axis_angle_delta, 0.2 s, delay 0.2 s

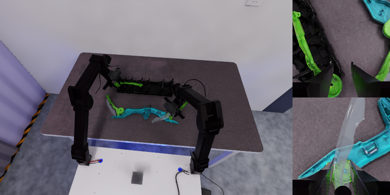R 303 -161 63, -13 30 -95, 76 64 10, 25. L 457 188 134, 2 -41 -91, -87 44 -22, 29. Camera -180 -47 941, 57 4 -82, 7 -100 0

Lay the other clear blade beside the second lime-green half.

right position: 3.2 -4.9 -0.2; rotation: -0.08 -0.16 0.98 6.9; gripper: 1.2
left position: 3.6 -1.4 0.4; rotation: 0.05 -0.17 0.98 11.7; gripper: 2.9
